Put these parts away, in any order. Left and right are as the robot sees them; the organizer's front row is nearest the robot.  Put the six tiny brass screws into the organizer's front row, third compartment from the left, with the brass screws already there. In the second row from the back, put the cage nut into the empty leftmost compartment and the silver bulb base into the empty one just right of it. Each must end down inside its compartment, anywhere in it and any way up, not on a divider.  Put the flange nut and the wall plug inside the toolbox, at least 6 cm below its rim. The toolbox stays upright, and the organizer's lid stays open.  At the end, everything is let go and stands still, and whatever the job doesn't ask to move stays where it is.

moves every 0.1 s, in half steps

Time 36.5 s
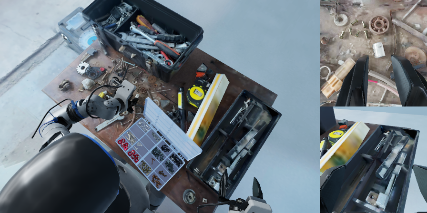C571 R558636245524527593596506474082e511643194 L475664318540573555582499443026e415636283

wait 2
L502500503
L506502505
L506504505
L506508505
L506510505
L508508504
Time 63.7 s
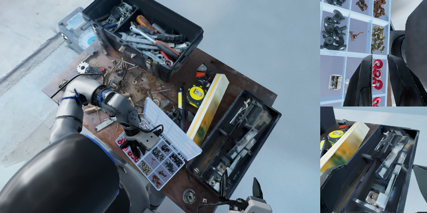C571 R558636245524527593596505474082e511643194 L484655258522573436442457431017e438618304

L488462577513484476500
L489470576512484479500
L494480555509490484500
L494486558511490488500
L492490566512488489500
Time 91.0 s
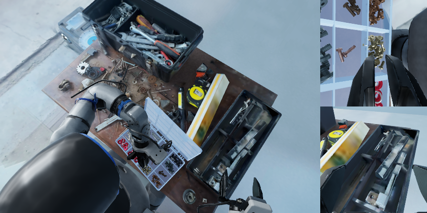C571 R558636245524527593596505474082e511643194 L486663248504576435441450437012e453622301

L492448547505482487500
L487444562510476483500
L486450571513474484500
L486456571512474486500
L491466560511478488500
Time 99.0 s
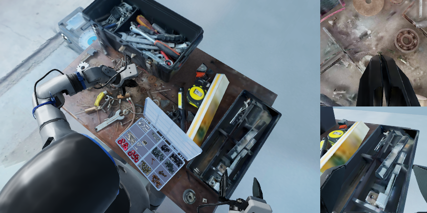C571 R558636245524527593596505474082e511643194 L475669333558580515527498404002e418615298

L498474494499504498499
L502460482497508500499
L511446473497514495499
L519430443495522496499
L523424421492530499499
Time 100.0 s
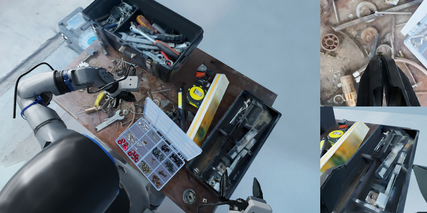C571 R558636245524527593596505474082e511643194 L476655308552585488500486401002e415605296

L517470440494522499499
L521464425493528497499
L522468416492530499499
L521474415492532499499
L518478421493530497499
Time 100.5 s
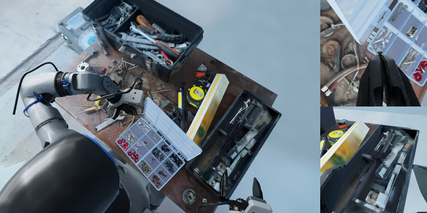C571 R558636245524527593596505474082e511643194 L479650292546584473481480404002e418606298

L517486423492530499499e530526518
L522490419492532499499e542530522
L520490430492528499499
L516496433491526501499
L516508425488528504499
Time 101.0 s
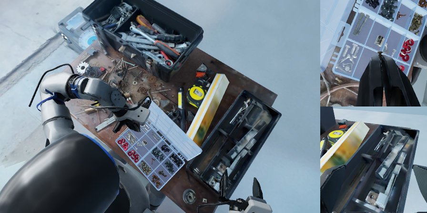C571 R558636245524527593596505474082e511643194 L482650278539583460463474411002e425610302

L517508430487526502499
L514512432486524505499
L517516430486526508499
L517514434486524508499e563510507
L516520435487522509499e563510503
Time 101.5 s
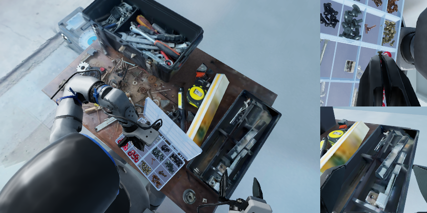C571 R558636245524527593596505474082e511643194 L485654261523580444446463424002e440617304

L515522438485518510499
L517522434484520509499
L514514461492512506499
L512516472495508503499
L511516478498506504499
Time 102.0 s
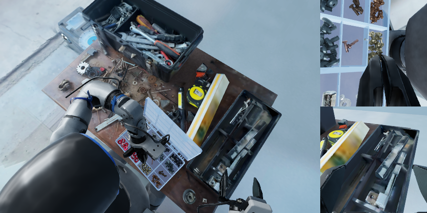C571 R558636245524527593596505474082e511643194 L486659250509576436442452434002e450621303

L513516476497506502499
L512512482498506501499
L510508486498504501499e518494497
L510504486e516492499
L510502486497504500499
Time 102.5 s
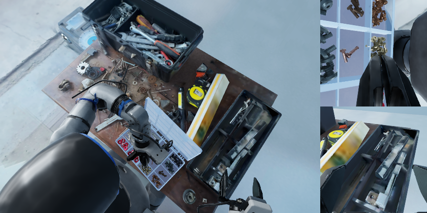C571 R558636245524527593596505474082e511643194 L487663248505577436441451436002e454622301

L507500483494504499499
L510500486
L511502488498502497499
L509498489
L509494491
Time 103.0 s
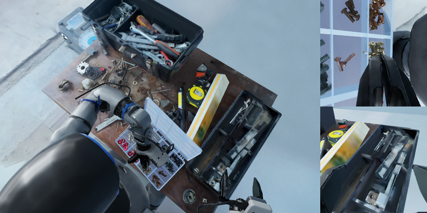C571 R558636245524527593596505474082e511643194 L488665246502576435441448438002e456624300

L507494495
L507492495
L507492495
L507492495
L507492495
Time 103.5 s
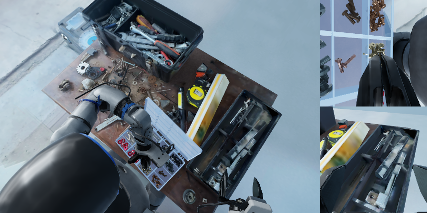C571 R558636245524527593596505474082e511643194 L488665246503576435441449438002e456624300

L505494497
L503496498
hold
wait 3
L500500500500500500514
L500500500500500500510
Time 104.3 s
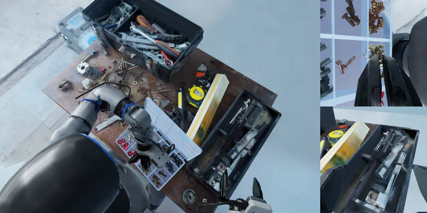C571 R558636245524527593596505474082e511643194 L488664245503576435440449438004e456623300

L500500500500500500506
hold
hold
hold
hold
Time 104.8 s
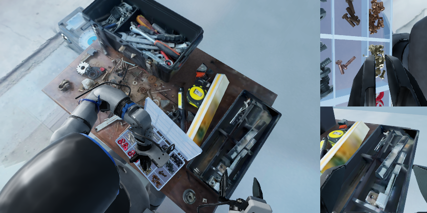C571 R558636245524527593596505474082e511643194 L488664245503576435440449438011e456623300

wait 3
L499488508499494498500
L499476516498488494500
L494470526499478488500
L493472532500472486500
L490478538501466484500
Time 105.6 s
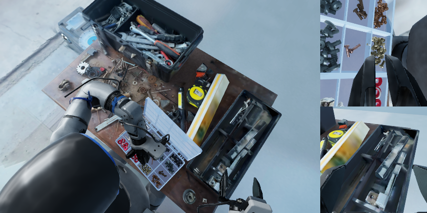C571 R558636245524527593596505474082e511643194 L488660251517575436447453430011e447621303

L491480543504462485500
L488486550507460485500
L488488552507460485500
L487492558510460486500
L489494564511460485500
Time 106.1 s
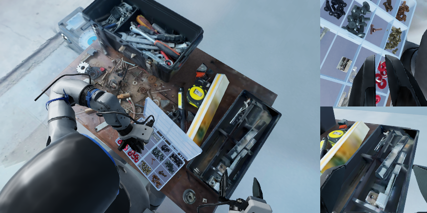C571 R558636245524527593596505474082e511643194 L484657262542575449468460414011e428616302

L489494571514460488500
L488494577515460490500
L487492582516460491500
L486494585515460494500
L491494560511474495500
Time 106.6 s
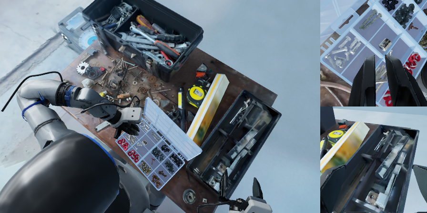C571 R558636245524527593596505474082e511643194 L481656279558577471493469405011e414607296

L490496563512474496500
L485500574513470498500
L485502569512472499500
L487502572512472499500
L484502579512470499500
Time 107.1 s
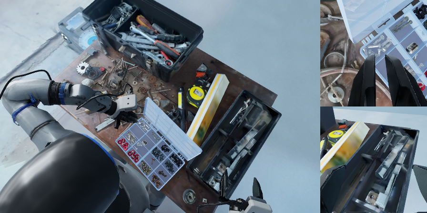C571 R558636245524527593596505474082e511643194 L479655291563576488511476404011e411601292

L483506573513472501500
L482510576512470499500
L481514581512468499500
L479512575513470501500
L481516577512468499500
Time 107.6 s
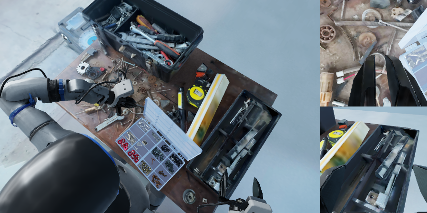C571 R558636245524527593596505474082e511643194 L477656307566575507531482407011e410601291

L482520579513468498500
L482520569510472498500
L485522559510474498500e496528501
L488522552510476498500e497534500
L496514557514476495500
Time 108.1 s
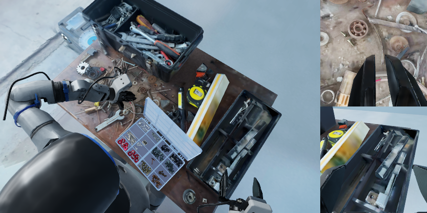C571 R558636245524527593596505474082e511643194 L475662318565572522548483414011e410606292

L497500556517480496500
L494510541510484498500
L493514529509486499500
L494516523507488500500
L493514517507490503500
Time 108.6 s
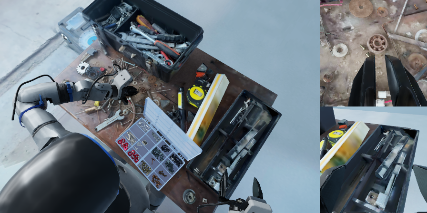C571 R558636245524527593596505474082e511643194 L477663324566568533556485419011e410611292

L491514516507492503500
L492514513506494501500
L492514513506494501500
L492514513504492502500
L491510511505494504500
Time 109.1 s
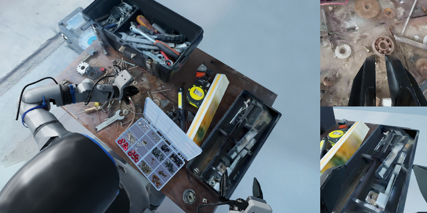C571 R558636245524527593596505474082e511643194 L477665326565566537560485421011e411614292

L490508507505498504500
L490504507
L491504504
L491504504
L491504504
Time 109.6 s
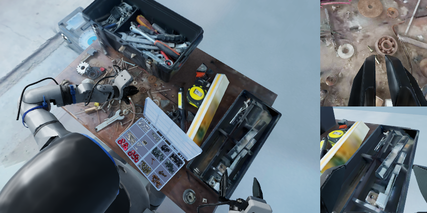C571 R558636245524527593596505474082e511643194 L477666327564566539561487422011e411614292

L492502503
L494502502
L497500502
hold
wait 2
L500502500496500505500
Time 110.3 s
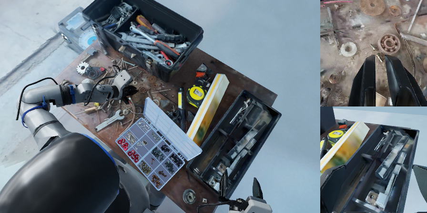C571 R558636245524527593596505474082e511643194 L476666327563567539561488421011e411614292

L502504499494500509500
L502506496491498511500
L501510492489498512500
L501514492491498509500
L501516494493500505500
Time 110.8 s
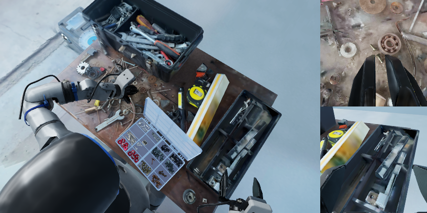C571 R558636245524527593596505474082e511643194 L476667327558572537561491422011e412614294

L501514494
L500510497
L503508498
L503506498
L503504498
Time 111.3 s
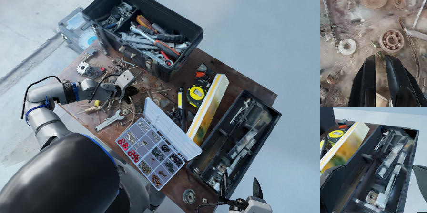C571 R558636245524527593596505474082e511643194 L476669327558573536562490422011e413615294

L503502498
L503502498
L502502496
L502502496
L502502496
L500502497
L500502497497500500489
L500502497497500500489
hold
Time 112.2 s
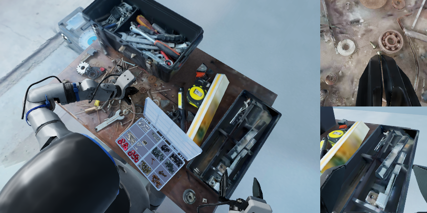C571 R558636245524527593596505474082e511643194 L476669327558573536562489422003e413615294

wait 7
L499496498
L499492498500502500499
L498484494498504501499
L498476494498508501499
L498464487498512501499
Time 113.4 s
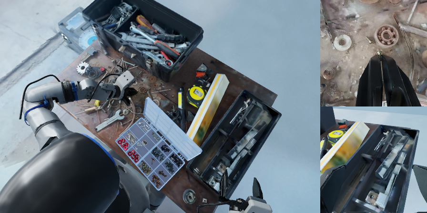C571 R558636245524527593596505474082e511643194 L475668325558575532559488420003e412613294

L502454482498516501499
L502454457496526505499
L505456438495534506499
L505464423493538507499
L509470418492538506499
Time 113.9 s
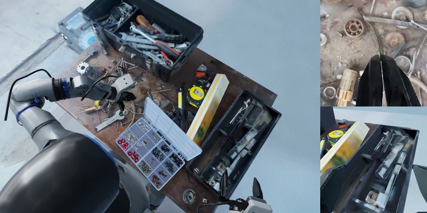C571 R558636245524527593596505474082e511643194 L475660313559579515541486410003e411606293

L507480439493528505499
L507484439493528505499
L506488432493530505499
L504488443495526503499
L507492439494528502499
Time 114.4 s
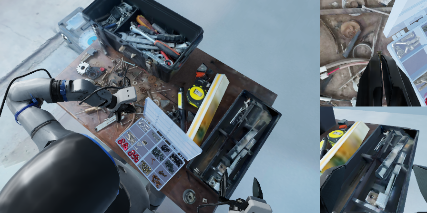C571 R558636245524527593596505474082e511643194 L477658298557582497521481404003e411604293

L509494433494532502499
L509494443496526501499
L508496438494528499499
L508498431492532499499e515536511
L509498443492526499499e514534510
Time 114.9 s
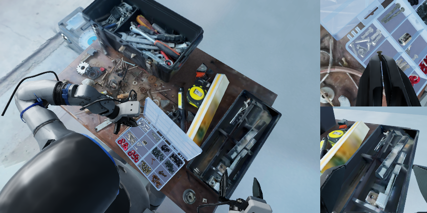C571 R558636245524527593596505474082e511643194 L478657285555581480501475403003e413608295

L509500447493528500499
L512500443494532502499
L514502422488540504499
L507506422486542508499
L505508426484540509499
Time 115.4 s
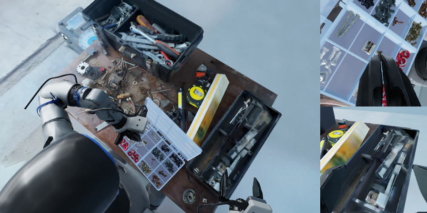C571 R558636245524527593596505474082e511643194 L482657269545579458472467410002e423617300

L505508431482540510499
L508508434484540511499
L508508438485540513499
L503508462491524511499
L503512469494520512499
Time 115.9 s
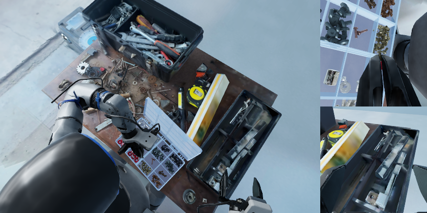C571 R558636245524527593596505474082e511643194 L484658256526575439452455424002e438624302

L504514471494520509499
L509512464493524507499
L505510482499514506499e532490504
L505512489501510504499e526484506
L504514488501508504499
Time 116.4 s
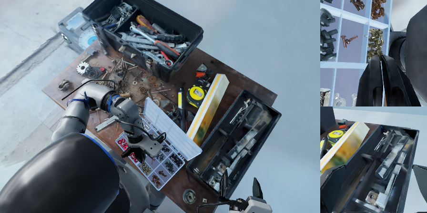C571 R558636245524527593596505474082e511643194 L485660251513575435446450432002e446624302

L504514485499510506499
L506510488501508502499
L504510492501506502499
L504510492501506502499
L504508492501506502499e517490500
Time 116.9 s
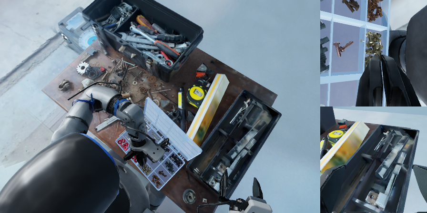C571 R558636245524527593596505474082e511643194 L485663248508575434444448435002e450625301

L505508494501506502499e518488502
L504504495
L505502497
L504500499
L504500499
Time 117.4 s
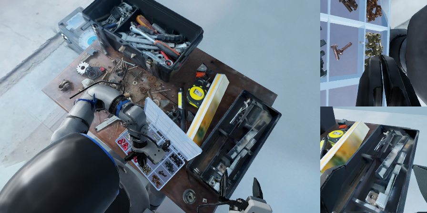C571 R558636245524527593596505474082e511643194 L485664247504575434443447437002e452624301

L504498499
L504498499
L504498499
hold
hold
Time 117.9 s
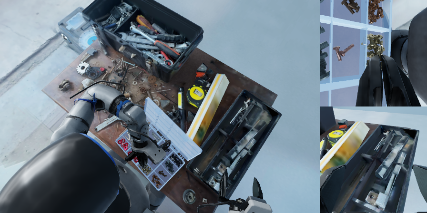C571 R558636245524527593596505474082e511643194 L486664247505575434443448437002e452624301

hold
hold
L500500500500500500514
L500500500500500500509
L500500500500500500506
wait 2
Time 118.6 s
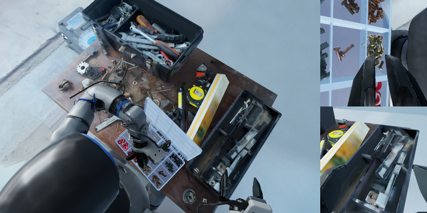C571 R558636245524527593596505474082e511643194 L486664247505575434442448437012e452624301

hold
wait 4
L496480512498498494506
L496462525498494490506
L492442552498486480500
L490434566497480475500
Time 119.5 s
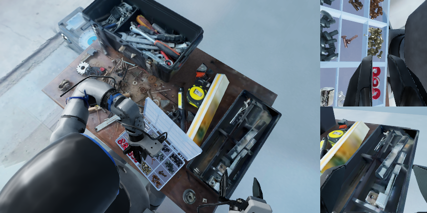C571 R558636245524527593596505474082e511643194 L484658254514574434443452433017e444619303

L489442576503478473500
L492452572506480474500
L492460572506480477500
L497474551505486482500
L498480553506488484500
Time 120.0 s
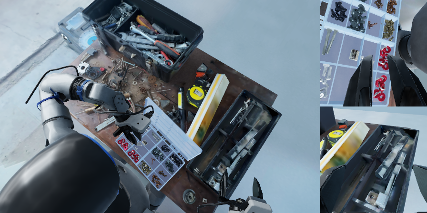C571 R558636245524527593596505473082e511643194 L481649267534573440448461424017e425610302

L496484564505486487500
L490484587510478486500
L497488566506484488500
L494494565508486490500
L493500573509484491500
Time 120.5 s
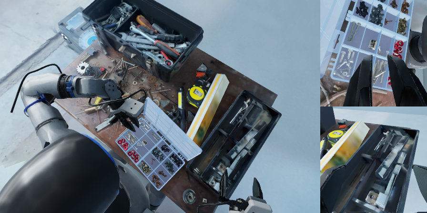C571 R558636245524527593596505473082e511643194 L480647280546571446453468418017e417606298

L488504594513480494500
L492502569509486496500
L492510569509486496500
L488518577509484496500
L485522594511480495500
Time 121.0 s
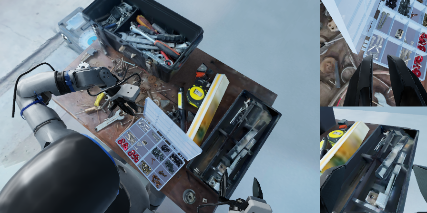C571 R558636245524527593596505473082e511643194 L478649295554571455461475412017e415605296

L486514571509484496500
L489518568511486495500e499520498
L490522573513486494500e501526502
L490524595518480490500
L493510573514486492500
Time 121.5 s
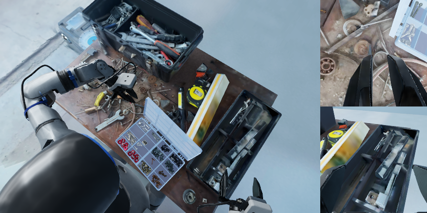C571 R558636245524527593596505473082e511643194 L477654310562571466469482407017e415610297

L490518570514486492500
L492522572514486492500
L491528577516482491500
L490524566513484494500
L491524550511488495500
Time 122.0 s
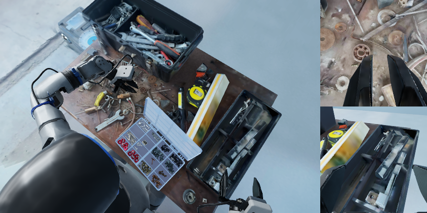C571 R558636245524527593596505473082e511643194 L477659321569569476476491403017e418615298

L494524541508490494500
L494522533507490495500
L494520526506492498500
L493516522504492499500
L494514519504494499500
